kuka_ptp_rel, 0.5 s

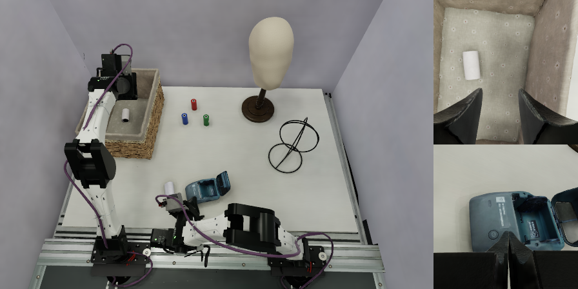R joints 86 124 76 -35 79 56, 184 60 57, 98 -3 -20, 6 -89 45, 0. L joints 2 124 125 -47 -1 -1, 557 327 194, 69 6 -72, 6 -100 -2, 40. Camera -134 -28 991, 51 1 -86, 2 -100 0

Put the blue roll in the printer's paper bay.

R: PTP_REL {A1 0.06, A2 0.07, A3 0.21, A4 -0.61, A5 -0.07, A6 0.15}
L: PTP_REL {A1 -8.69, A2 -6.62, A3 -7.39, A4 8.08, A5 -5.72, A6 -2.36}
L: GRIP(51.9)
